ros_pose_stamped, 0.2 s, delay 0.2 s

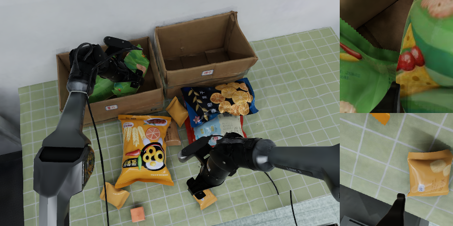R 202 -65 101, -10 10 -99, 39 -91 -13, 78. L 568 93 119, 25 -35 -90, -59 -80 15, 86. Camera 95 62 839, 41 -9 -91, -21 -98 0
right_pose: {position: {x: 0.2018, y: -0.0651, z: 0.1013}, orientation: {x: -0.977, y: -0.200, z: 0.038, w: 0.059}}
right_gripper: {position: 0.0783}
left_pose: {position: {x: 0.5684, y: 0.0925, z: 0.1190}, orientation: {x: 0.931, y: -0.291, z: 0.175, w: 0.133}}
left_gripper: {position: 0.0855}

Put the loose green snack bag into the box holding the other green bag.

right_pose: {position: {x: 0.2021, y: -0.0631, z: 0.0982}, orientation: {x: -0.975, y: -0.204, z: 0.050, w: 0.066}}
right_gripper: {position: 0.0757}
left_pose: {position: {x: 0.5680, y: 0.0925, z: 0.1115}, orientation: {x: 0.931, y: -0.295, z: 0.172, w: 0.128}}
left_gripper: {position: 0.0831}
